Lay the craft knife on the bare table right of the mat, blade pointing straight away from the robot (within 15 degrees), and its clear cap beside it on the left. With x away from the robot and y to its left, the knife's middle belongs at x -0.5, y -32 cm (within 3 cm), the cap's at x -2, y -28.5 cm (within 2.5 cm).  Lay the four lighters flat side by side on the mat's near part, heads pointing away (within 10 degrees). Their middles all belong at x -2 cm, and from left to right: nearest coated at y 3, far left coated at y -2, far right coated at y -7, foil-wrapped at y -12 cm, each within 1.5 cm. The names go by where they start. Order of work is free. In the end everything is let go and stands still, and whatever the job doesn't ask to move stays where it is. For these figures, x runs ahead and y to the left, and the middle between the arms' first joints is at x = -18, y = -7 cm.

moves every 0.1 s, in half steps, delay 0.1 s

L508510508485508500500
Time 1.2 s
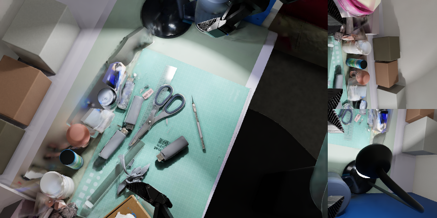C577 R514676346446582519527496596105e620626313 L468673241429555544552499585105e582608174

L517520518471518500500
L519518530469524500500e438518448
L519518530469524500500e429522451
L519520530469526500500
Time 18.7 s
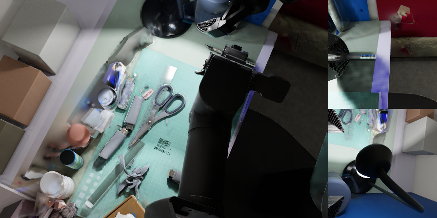C577 R514676346446582519527496596105e620626313 L539723336521585549468553422007e510635228

L508496508500500500515
L508496508500500500511
L505500503500500500507
L504502499
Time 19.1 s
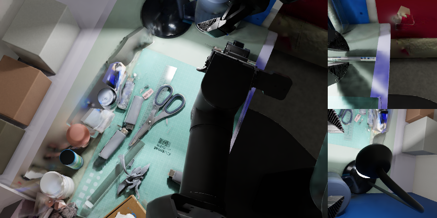C577 R514676346446582519527496596105e620626313 L539722337521584549468554422020e510634229

L504502499
hold
L504502499
L504502499
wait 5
L494480487
L489460476
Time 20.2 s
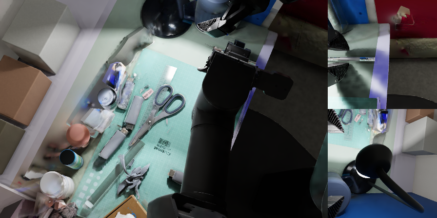C577 R514676346446582519527496596105e620626313 L540721336521585549467553422022e510635228

L476460459495492497536
L469468448490484494536
L465476441488480493528
L480482464493486496511
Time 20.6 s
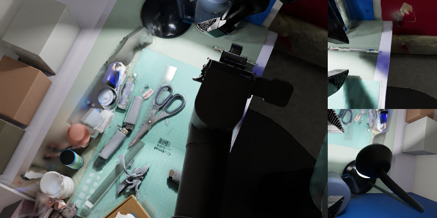C577 R514676346446582519527496596105e620626313 L535715327519587545474549417050e508635218

L477488463493486498500
L471492448491484496500
L462498436488480493500
L475496461493486496500
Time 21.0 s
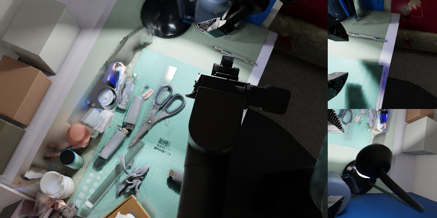C577 R514676346446582519527496596105e620626313 L530714317517590541484543411057e507636209

L477496461493486498500
L471496448489484497500
L461500434486480495500
L475496461493486498500
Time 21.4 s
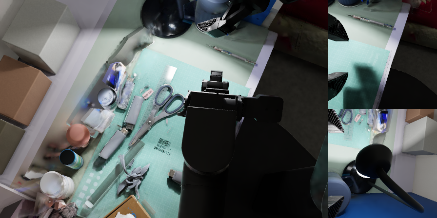C577 R514676346446582519527496596105e620626313 L524714307514592536495537407057e508635201

L476496459493486498500
L471496448491482496500
L459500434487478497500
L474498459491486498500
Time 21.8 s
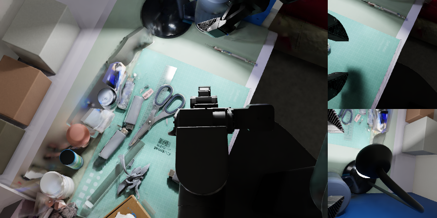C577 R514676346446582519527496596105e620626313 L519714296512594531507530405057e508634193

L476496459494486500500
L471496446491482498500
L463500431487478499500
L474496459494486500500
